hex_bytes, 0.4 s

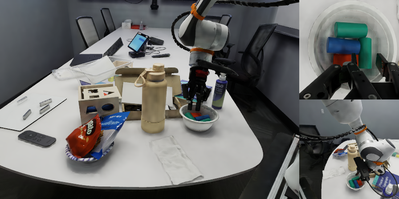R 194 385 727, -10 89 -45, -90 -28 -34, 38. Camera 457, 1 44 90, 100 -3 0

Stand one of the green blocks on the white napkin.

7BB8168BC7837AF800923
